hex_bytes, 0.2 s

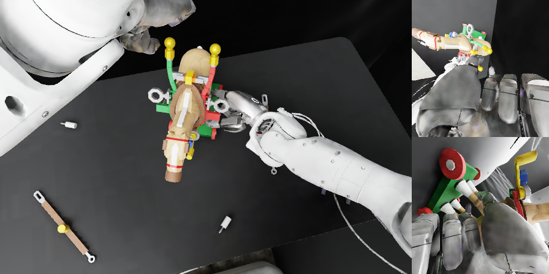R -2 650 303, -83 55 3, -4 0 -100, 31, tips -41 -80 195, -38 -118 195, -18 -80 94, 2 -81 88, 23 -81 82. L -69 341 299, -20 90 38, 60 -19 78, 32, tips -41 80 195, -40 119 195, -17 77 97, 3 78 91, 24 78 85. Camera 727, 0 94 34, 100 0 0

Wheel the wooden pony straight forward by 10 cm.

8047FA825800800800A3A800800800800800800800800800800800800800800800800800800800800800A7C800800800800800800800800800800800800800800800
